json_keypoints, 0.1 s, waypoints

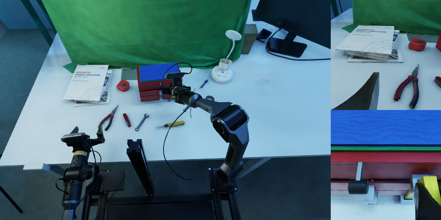R 436 -84 137, 73 9 -67, 13 -99 0, 14. L 182 308 168, 98 6 -21, 7 -100 4, 100. Camera -199 -25 914, 54 -1 -84, -2 -100 0
{"right": {"points": [347.5, -95.5, 217.3, 433.5, -67.7, 136.5, 437.7, -101.2, 136.6]}, "left": {"points": [64.6, 301.3, 192.7, 186.0, 248.8, 170.4, 177.7, 368.2, 165.5]}}

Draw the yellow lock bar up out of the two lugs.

{"right": {"points": [347.1, -95.7, 224.0, 433.5, -75.4, 142.6, 435.8, -95.3, 142.6]}}
